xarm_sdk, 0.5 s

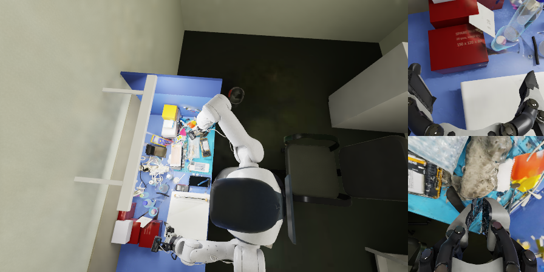R 285 -485 69, 14 -7 -99, 61 -78 14, 12. L 456 244 191, 80 -11 -59, -15 -99 -2, 121. Camera 212 -44 1329, 3 -30 -95, -100 -9 -1
right.set_servo_cartesian([285.4, -485.1, 69.1, 171.7, -3.9, 38.7])
right.set_gripper_position(84)
left.set_servo_cartesian([456.0, 244.4, 190.6, -178.5, -53.6, -9.7])
left.set_gripper_position(850)

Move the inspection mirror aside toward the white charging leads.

right.set_servo_cartesian([292.8, -539.4, 58.1, 170.8, -3.2, 39.0])
right.set_gripper_position(81)
